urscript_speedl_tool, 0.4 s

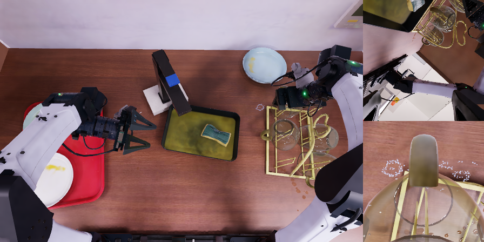R 370 599 298, -2 98 21, 100 0 8, 93. L -94 530 158, 93 36 -9, 35 -78 52, 65. Camera 707, 0 93 36, 100 0 0

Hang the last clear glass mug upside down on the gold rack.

speedl(in_tool([0.000, 0.000, 0.002, 0.01, 0.01, 0.01]), a=5) # right
rq_move(0) # right
speedl(in_tool([0.000, 0.000, 0.000, 0.00, 0.00, 0.00]), a=5) # left
rq_move(78) # left
